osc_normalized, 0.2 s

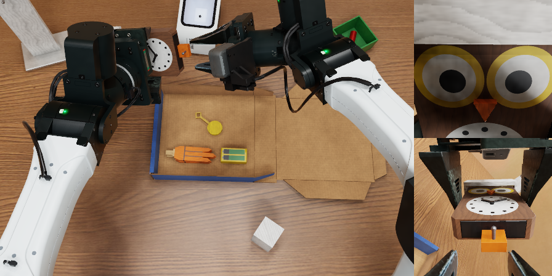R 403 71 255, 12 94 -32, 69 15 71, 39. L 412 156 244, 73 -31 -60, 66 13 74, 77. Camera 35 39 905, 32 3 -95, -1 -100 -4

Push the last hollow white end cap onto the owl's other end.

[-0.147, -0.064, 0.012, -0.080, 0.211, -0.077, 0.15, -0.001, -0.002, 0.000, -0.004, -0.002, -0.003, -0.19]
